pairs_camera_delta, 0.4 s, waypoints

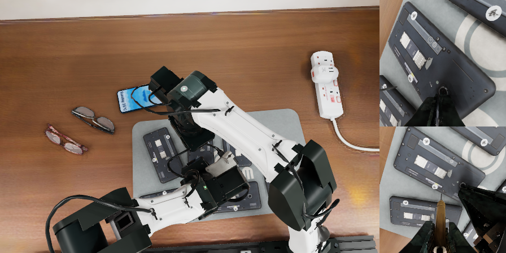R 4 30 802, 1 36 93, 55 78 -30, 10. L 27 103 880, -6 -35 94, 57 76 32, 0. Camera 886, -1 -34 -94

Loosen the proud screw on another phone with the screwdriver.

R: position x=-3 y=+10 z=+12 rotation rx=+0.3 ry=+0.5 rz=-0.2 grip=-10 | L: position x=-3 y=+5 z=+4 rotation rx=-1.0 ry=-0.8 rz=+0.2
